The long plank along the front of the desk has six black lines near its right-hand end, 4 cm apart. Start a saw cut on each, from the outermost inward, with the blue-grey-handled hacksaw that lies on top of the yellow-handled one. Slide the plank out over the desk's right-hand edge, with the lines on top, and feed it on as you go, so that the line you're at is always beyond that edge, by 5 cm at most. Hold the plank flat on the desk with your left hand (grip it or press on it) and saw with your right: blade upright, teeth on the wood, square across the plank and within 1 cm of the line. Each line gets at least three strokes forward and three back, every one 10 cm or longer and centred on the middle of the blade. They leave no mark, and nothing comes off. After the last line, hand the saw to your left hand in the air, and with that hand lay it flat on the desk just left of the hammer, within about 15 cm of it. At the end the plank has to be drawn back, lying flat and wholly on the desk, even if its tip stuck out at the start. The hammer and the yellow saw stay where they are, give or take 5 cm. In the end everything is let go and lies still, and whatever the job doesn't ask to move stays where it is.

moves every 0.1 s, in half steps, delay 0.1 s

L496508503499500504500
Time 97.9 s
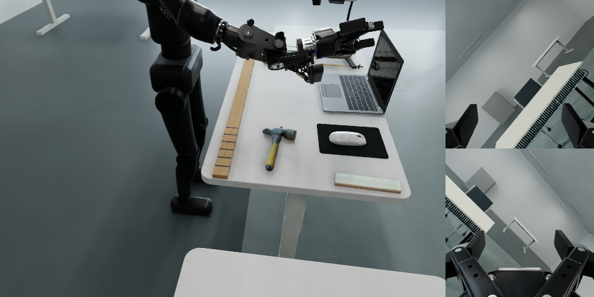C539 R604580462598481495482427434088e483578484 L635583598587484453520424562089e521574647

L490516504499498508500
L480534516499496516495
L471550521496496525495
L456572530494492536489
L447586535493490544492
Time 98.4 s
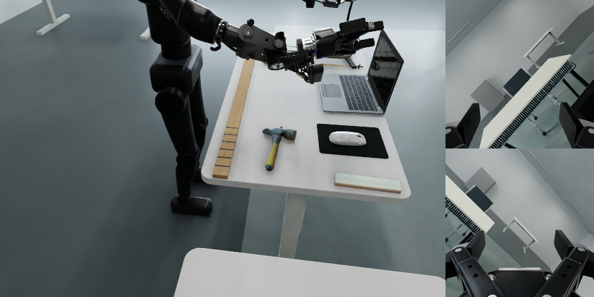C539 R604580462598481495482427434088e483578484 L630590599589496455529430565083e517577654

L438596539494488550488
L434598544495484552491
L432594540493482552487
L432594540493482552491
L434588542493480552487
